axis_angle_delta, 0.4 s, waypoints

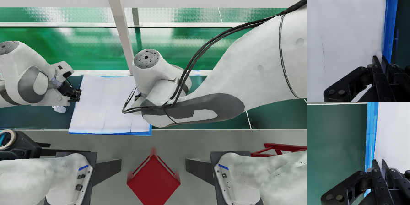R 297 22 96, -1 1 -100, 3 100 1, 9. L 330 394 94, -2 -2 -100, 2 100 -2, 9. Camera 71 3 713, 36 -1 -93, 0 -100 0

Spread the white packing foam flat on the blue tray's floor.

right position: 1.1 1.4 -5.0; rotation: -0.70 -0.36 -0.61 0.9; gripper: 0.0
left position: 1.2 1.0 -4.8; rotation: 0.45 -0.62 -0.64 2.3; gripper: 0.0
